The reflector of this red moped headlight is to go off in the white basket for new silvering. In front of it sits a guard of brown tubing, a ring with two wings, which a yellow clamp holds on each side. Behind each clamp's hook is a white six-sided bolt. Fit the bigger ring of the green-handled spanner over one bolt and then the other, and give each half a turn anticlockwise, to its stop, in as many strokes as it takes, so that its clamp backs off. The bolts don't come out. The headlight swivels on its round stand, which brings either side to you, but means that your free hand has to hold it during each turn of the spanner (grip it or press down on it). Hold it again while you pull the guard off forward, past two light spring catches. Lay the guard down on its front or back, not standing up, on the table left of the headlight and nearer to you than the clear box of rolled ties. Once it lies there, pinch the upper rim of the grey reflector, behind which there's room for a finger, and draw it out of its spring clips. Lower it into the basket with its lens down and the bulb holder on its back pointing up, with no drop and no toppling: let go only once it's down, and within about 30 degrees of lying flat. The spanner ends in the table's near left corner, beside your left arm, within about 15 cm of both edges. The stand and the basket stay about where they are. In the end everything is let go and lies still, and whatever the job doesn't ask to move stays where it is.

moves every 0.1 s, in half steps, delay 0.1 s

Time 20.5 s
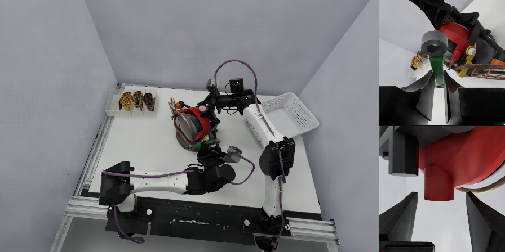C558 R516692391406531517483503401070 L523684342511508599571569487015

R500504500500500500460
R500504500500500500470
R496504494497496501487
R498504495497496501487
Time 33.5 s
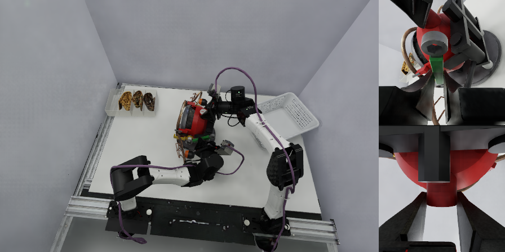C558 R516693388410531532467502405042 L521701357511508599571569486015

R500498496
R500498496 L502498501
R500498496 L502496501499500502490
R500498496 L502496505
R498498495 L503496508
R498498495 L504496511
R500498496 L505496512
R500498496 L509494513
R500498496 L511492514
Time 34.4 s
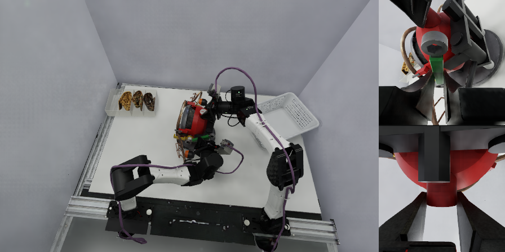C558 R516693388410531532467502405042 L521702359510509599570570486015

R498498495 L512488517
R500498496 L513484520
R500498496 L513480518
R500498496 L512480517
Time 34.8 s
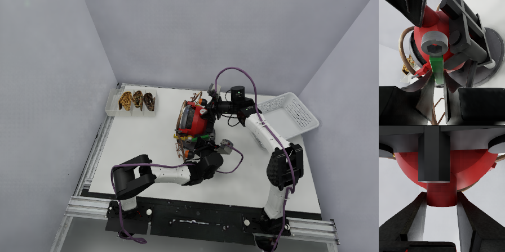C558 R516693388410531532467502405042 L521703359510510599569571486015

R498498495 L512480517
R498498495 L512480517501500494490
R500498496 L512478517501500494490
R500498496 L512478517501500494490
R500498496 L511478514502500492490
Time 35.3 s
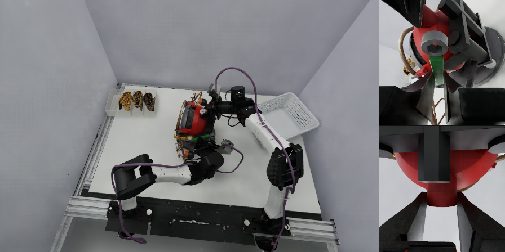C558 R516693388410531532467502405042 L521703360510510599567573486015

R500498496 L508480511503502490490
R500498496 L509480509503502490490
R500498496 L508482506502502492490
R498498495 L507482504502502492490
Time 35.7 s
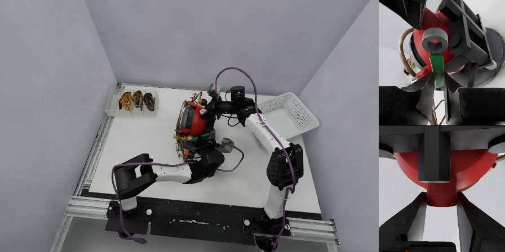C558 R516693388410531532467502405042 L521702361509510599568572486015

R498498495 L506486501502502492490
R498498495 L507488499503502495490
R500498496 L507490499503502495490
R500498496 L507490499503502495490
